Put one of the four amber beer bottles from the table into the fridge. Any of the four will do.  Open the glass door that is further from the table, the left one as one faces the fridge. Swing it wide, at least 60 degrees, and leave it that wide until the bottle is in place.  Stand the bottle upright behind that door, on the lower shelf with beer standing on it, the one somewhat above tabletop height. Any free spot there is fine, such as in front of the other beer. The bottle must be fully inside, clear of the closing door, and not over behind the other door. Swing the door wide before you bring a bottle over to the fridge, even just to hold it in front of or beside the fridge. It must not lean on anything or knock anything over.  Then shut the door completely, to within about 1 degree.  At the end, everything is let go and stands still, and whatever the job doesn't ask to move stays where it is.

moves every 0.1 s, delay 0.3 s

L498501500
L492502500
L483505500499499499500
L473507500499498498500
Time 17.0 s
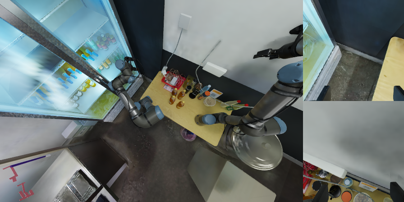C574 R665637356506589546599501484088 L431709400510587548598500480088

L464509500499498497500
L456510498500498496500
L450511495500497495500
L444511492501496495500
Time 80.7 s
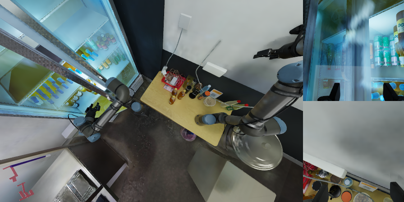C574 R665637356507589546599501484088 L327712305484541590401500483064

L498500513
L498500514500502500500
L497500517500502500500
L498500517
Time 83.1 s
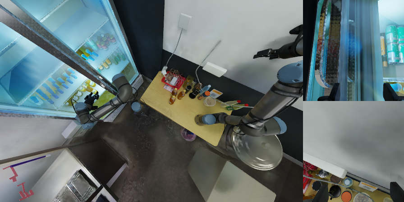C574 R665637356507589546599501484088 L320712337495541591400500495064

L492500510
L491500510
L491500510
L490499510
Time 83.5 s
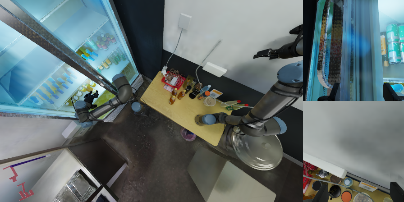C574 R665637356507589546599501484088 L318712341496541591400500496064

L490499510
L490499510
L490499511
L490499510
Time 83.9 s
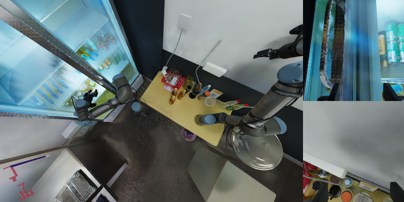C574 R665637356507589546599501484088 L315713345496541591400500496064

L490500510
L489500510
L490500510
L493499506
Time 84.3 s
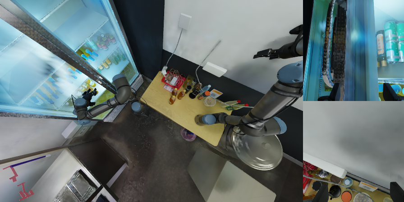C574 R665637356507589546599501484088 L312712348496541591400500496064

L497499503
L510481489
L522464478
L531450468500500500524
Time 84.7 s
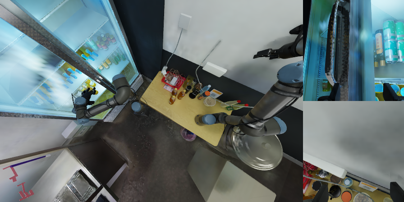C574 R665637356507589546599501484088 L309712351496541591400500496064

L532450468500500500524
L520468480500500500523
L508486491500500500510
hold
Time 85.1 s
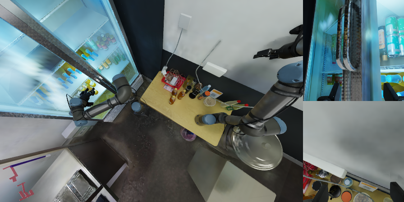C574 R665637356507589546599501484088 L317700343497541591400500496071

hold
hold
hold
hold
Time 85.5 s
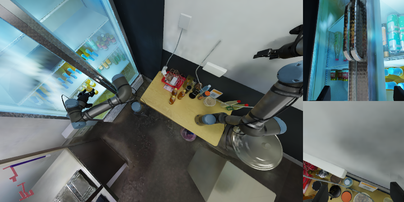C574 R665637356507589546599501484088 L320694339496541591400500496088

hold
hold
hold
hold
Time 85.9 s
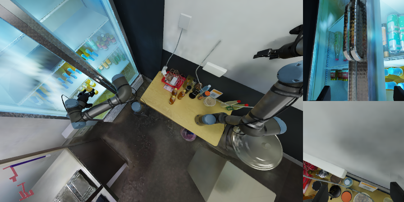C574 R665637356507589546599501484088 L320694339497541591400500496088

hold
hold
hold
hold
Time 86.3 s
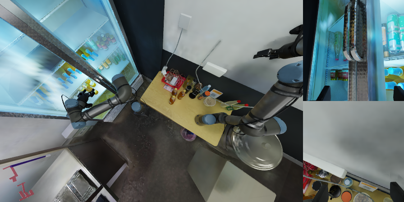C574 R665637356507589546599501484088 L320694339497541591400500496088

hold
hold
hold
hold
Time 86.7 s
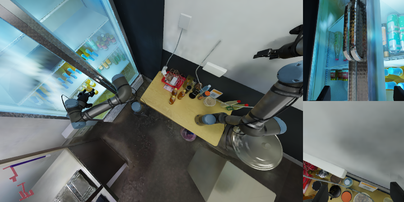C574 R665637356507589546599501484088 L320694339497541591400500496088

done
